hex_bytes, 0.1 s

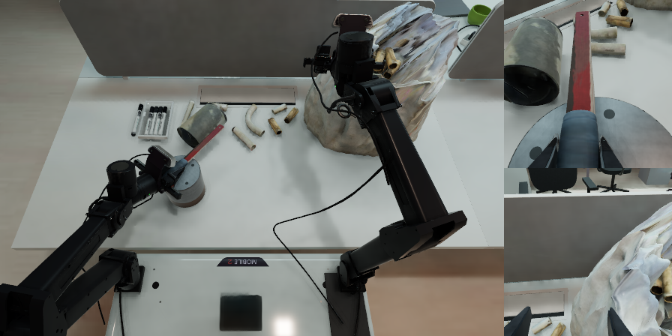R 214 474 601, 10 32 94, 99 -2 -10, 49. L -204 747 438, 55 42 73, 79 4 -62, 26. Camera 879, 1 86 51, 100 -1 0

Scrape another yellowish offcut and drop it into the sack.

6D773F82287F7C57E06D3800800800800800800FFF
